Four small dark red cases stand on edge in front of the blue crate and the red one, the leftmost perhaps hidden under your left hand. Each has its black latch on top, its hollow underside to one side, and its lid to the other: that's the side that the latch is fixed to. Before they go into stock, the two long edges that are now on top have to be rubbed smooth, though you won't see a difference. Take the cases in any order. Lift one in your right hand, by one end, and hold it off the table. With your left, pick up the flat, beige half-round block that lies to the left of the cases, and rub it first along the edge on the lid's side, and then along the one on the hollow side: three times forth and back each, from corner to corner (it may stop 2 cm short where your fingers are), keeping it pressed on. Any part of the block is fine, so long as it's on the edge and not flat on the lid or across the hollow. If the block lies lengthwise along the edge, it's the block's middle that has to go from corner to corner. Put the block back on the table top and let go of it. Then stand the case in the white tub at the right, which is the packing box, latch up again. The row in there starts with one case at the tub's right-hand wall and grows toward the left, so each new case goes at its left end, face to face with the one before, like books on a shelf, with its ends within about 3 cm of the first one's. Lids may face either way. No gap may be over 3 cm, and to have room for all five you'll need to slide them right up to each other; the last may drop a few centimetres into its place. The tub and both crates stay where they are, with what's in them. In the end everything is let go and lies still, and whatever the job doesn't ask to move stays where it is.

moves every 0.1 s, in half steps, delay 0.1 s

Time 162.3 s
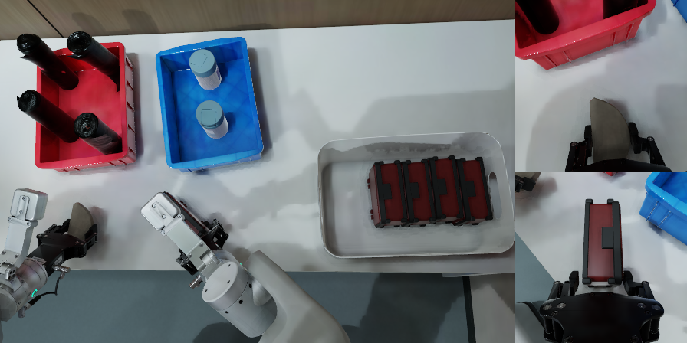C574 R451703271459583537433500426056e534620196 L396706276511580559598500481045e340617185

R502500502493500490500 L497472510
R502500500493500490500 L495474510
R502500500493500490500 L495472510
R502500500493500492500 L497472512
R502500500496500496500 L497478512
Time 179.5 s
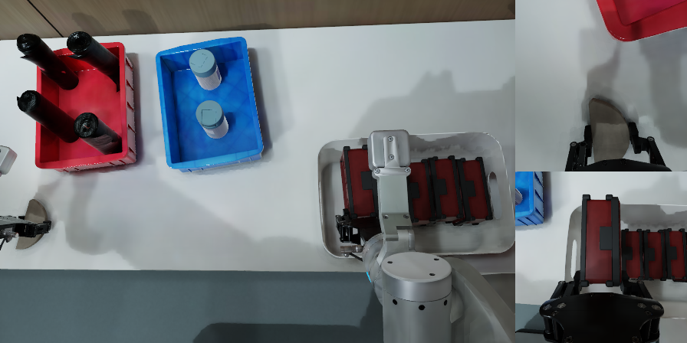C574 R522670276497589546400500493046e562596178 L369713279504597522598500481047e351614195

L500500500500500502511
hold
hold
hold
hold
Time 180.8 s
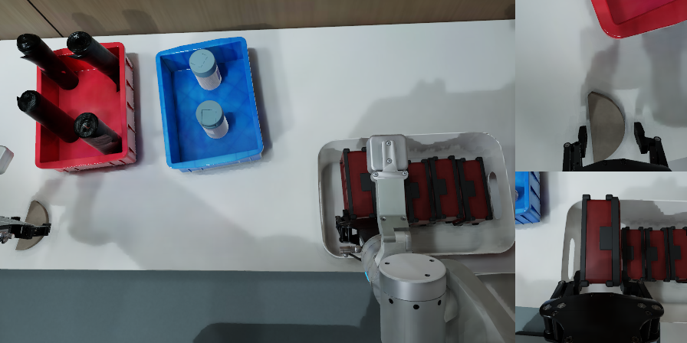C574 R522676277497588547400500494046e561598178 L370707278504598521598500481060e348610195

R500564496 L496430504500500500505
R502566496496500500490 L498440506502500500505
R502572496 L498448504
R502558496 L496462502e492464499
R500548496 L496482502e498468502
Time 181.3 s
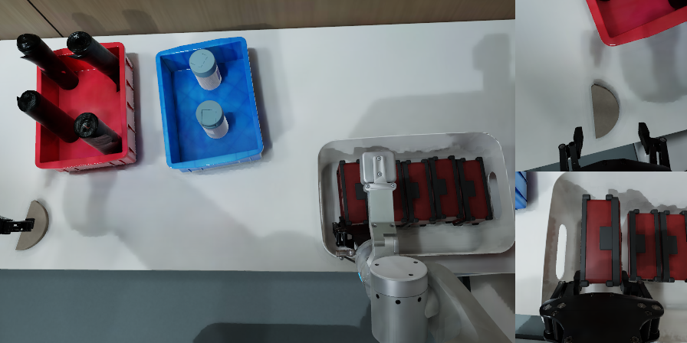C574 R522693276497589546400500493046e559604181 L370693278505598521598500480070e344603193

R500546500e490530505 L492492503
R500540496e492528503
R500528496
R498510502500500500514
R500502502500500500506 Le502488502
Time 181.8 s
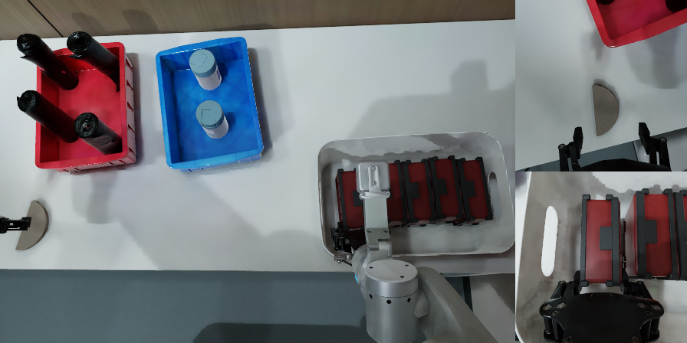C574 R522702276497589545400500493046e557609182 L370691278504598521598500480070e344600194

Le502488502
hold
hold
hold
R502478498
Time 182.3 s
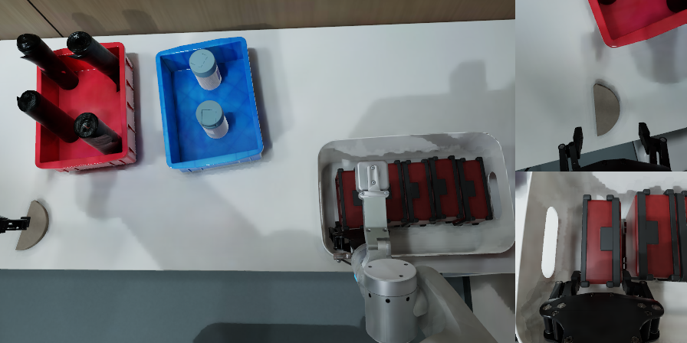C574 R522702276497589545400500493052e557608182 L369691278504598521598500481070e344599194

R502456494
R500432496
R500424494
R502434498 Le504482506
R504434494502500500509 Le506480506
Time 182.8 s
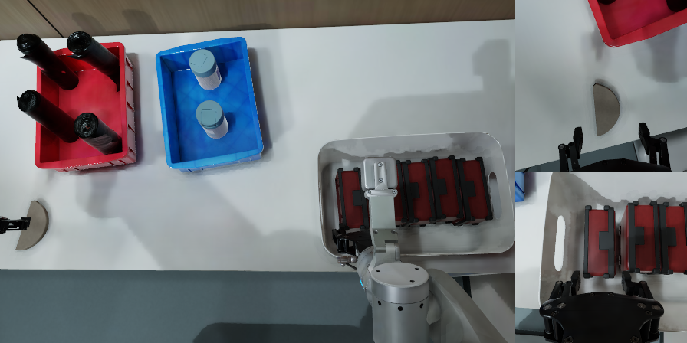C574 R523690274497589545400500494052e561604178 L369691278505598521598499481070e344598194

R507430487500500500509 L496496502
R507432491502500502507
R508440493502500502509e517492479
R507450491502500500508e513496481
R503458492502500500506
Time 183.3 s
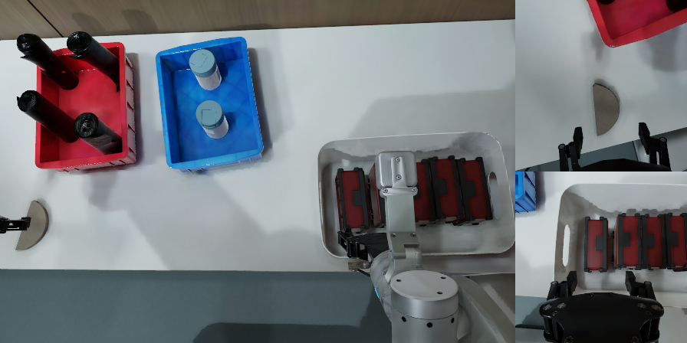C574 R525675271497589545400500494063e565600174 L369691278504598521598500481070e345596194

R501466492 Le506480506
R502472498 Le509480507
R502478498500500500505 L498498502
R502480498500500500505
R502480498
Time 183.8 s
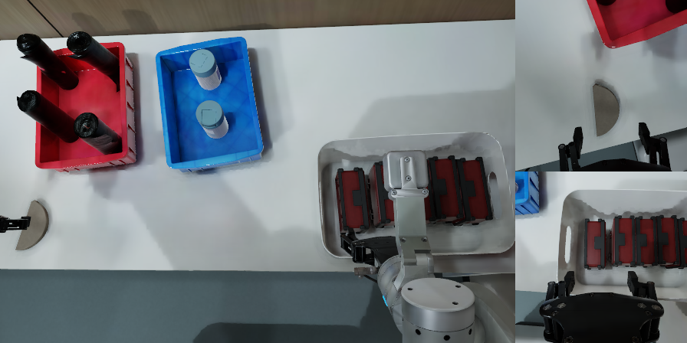C574 R526669269497589545400500494068e566598171 L369691278504598521598500481070e346594195

R502480498
R502480498
R502482498 Le506484506
R500488500 Le506484506
R498494500 L496496502
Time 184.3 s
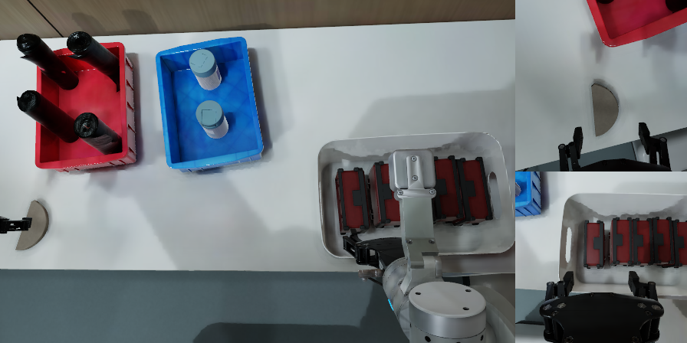C574 R526665268497589545400500494069e567597170 L369691278504598521598500481070e346593196

R498496500
R498496500
R500496502
R500496502
hold
hold
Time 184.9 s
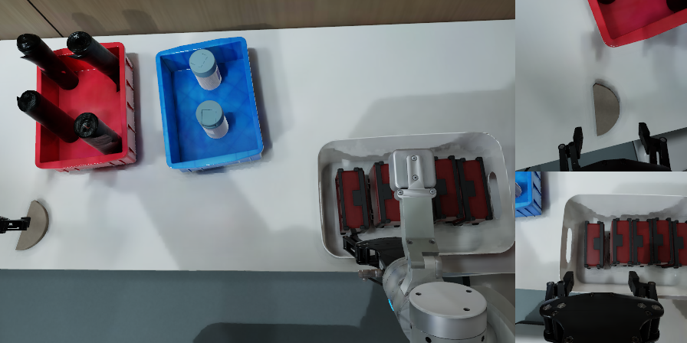C574 R526665269497589545400500494069e567597170 L369691278504598521598500481070e347592196

hold
hold
hold
hold
hold
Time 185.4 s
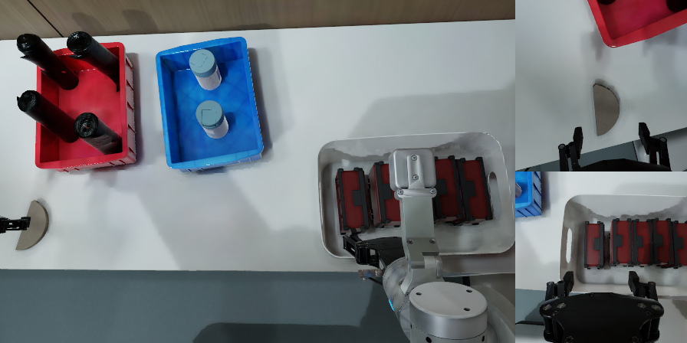C574 R526665269497589545400500494069e567597170 L369691278504598521598500481070e347592196

hold
hold
hold
hold
hold
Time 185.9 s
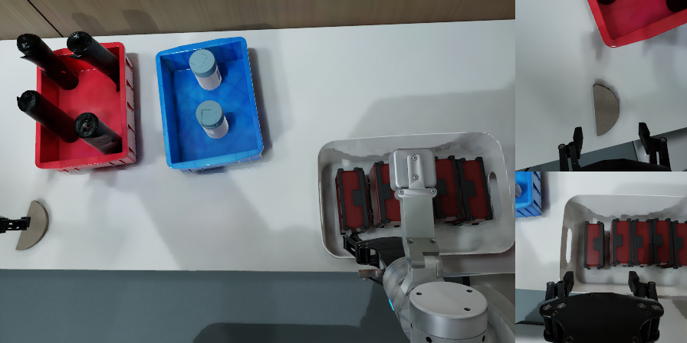C574 R526665269497589545400500494069e567597170 L369691278504598521598500481070e347592196

hold
hold
hold
hold
hold
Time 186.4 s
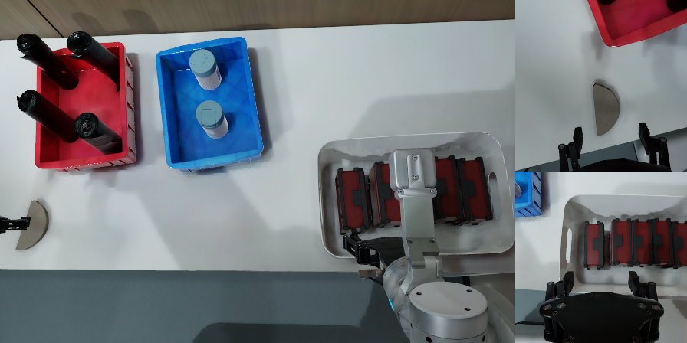C574 R526665269497589545400500494069e567597170 L369691278504598521598500481070e347592196

done
